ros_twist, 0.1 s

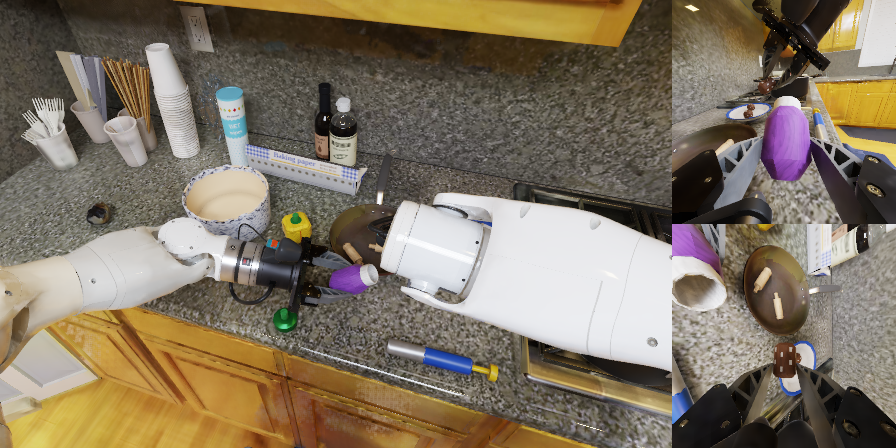R 539 -78 148, 64 -6 -77, 74 -22 64, 26. L 492 51 88, 11 -97 -21, -99 -10 -7, 50. Camera 87 -15 668, 68 15 -72, 21 -98 0

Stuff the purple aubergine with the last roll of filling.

right_twist: {linear: {x: -0.057, y: 0.057, z: 0.005}, angular: {x: -0.31, y: 0.19, z: 0.64}}
right_gripper: {position: 0.000}
left_twist: {linear: {x: 0.000, y: 0.000, z: 0.000}, angular: {x: 0.00, y: 0.00, z: 0.00}}
left_gripper: {position: 0.008}
